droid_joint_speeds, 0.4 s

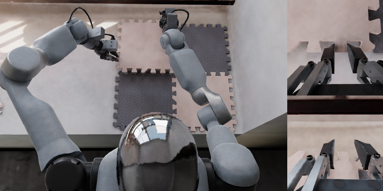R joints -19 86 -3 53 37 -30 25, 803 -94 84, 82 0 -58, 0 -100 0, 36. L joints 151 58 -78 -60 -60 -5 49, 576 156 55, 0 -50 -86, -100 0 -1, 24. Camera -20 21 1234, 32 0 -95, 1 -100 0

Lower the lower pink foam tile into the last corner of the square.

[0.02, -0.04, -0.10, 0.00, 0.13, 0.03, 0.04, 0.62, 0.00, -0.01, 0.00, -0.01, 0.00, 0.01, 0.00, 1.00]
